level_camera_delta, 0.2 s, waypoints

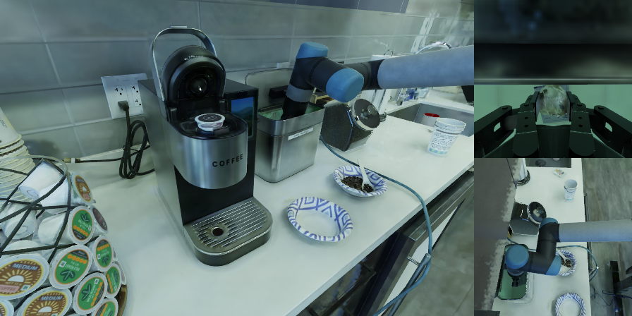R 165 330 726, -13 97 18, 80 -1 61, 32. Camera 435, 0 49 87, 100 -1 0

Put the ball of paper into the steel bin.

R500500500500500500520
